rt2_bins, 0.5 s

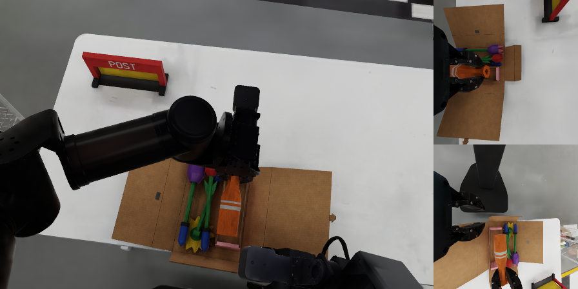R 186 -48 131, 2 41 -91, 100 -4 0, 35. L 390 18 120, 2 1 -100, -2 -100 -1, 26. Camera 141 28 926, 37 4 -93, 12 -99 0

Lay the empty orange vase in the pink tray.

0 128 128 128 128 128 128 165 125 123 119 128 136 125 255
